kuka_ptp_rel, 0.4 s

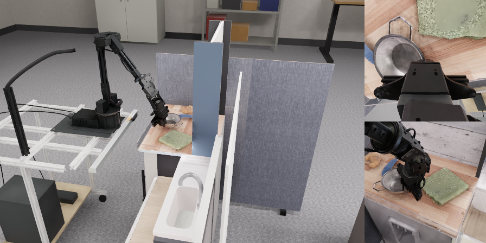R joints -9 0 50 33 41 -10, 228 15 28, 13 31 -94, -41 -85 -34, 5. Camera 567 -1086 660, -20 86 -48, 97 23 0

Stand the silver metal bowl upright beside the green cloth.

PTP_REL {A1 0.62, A2 -3.39, A3 -5.83, A4 -5.01, A5 9.44, A6 4.39}
GRIP(0.0)
